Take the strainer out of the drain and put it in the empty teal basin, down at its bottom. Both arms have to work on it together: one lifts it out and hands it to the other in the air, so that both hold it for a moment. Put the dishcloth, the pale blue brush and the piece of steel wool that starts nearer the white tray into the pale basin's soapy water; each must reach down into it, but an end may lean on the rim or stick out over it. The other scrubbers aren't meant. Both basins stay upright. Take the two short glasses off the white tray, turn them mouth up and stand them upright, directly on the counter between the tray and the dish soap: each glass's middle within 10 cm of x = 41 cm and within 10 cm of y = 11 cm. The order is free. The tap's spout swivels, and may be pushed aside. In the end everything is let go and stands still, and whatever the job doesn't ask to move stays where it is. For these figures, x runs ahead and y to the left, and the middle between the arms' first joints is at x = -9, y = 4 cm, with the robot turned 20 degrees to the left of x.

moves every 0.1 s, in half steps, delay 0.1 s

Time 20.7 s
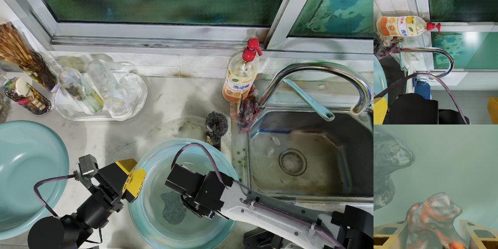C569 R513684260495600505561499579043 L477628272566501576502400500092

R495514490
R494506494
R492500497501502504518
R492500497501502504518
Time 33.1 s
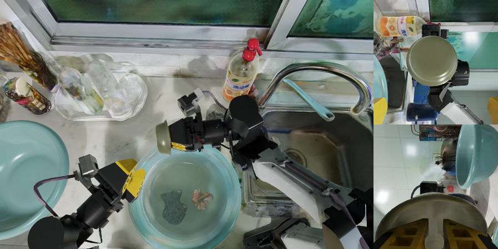C569 R487629288401501485501600501013 L477628272566501576502400500092

R491492488494496500500
R491494488496496501500
R491494488
R495494492
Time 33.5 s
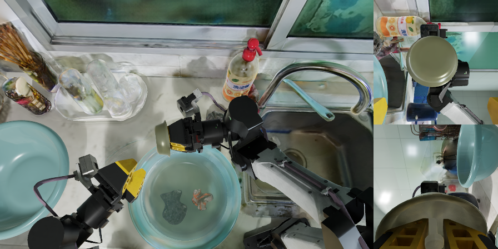C569 R487629287401500484501600498013 L477628272566501576502400500092

R498496495
R499496497
R499496497
hold
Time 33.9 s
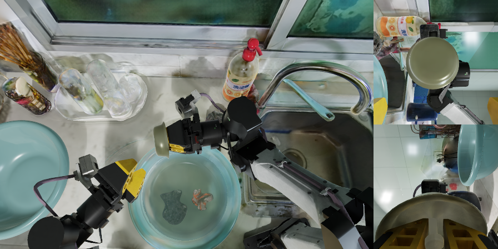C569 R486629286401500483501600497013 L477628272566501576502400500092

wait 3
L514504516
L530506530
L544508548
L551504559
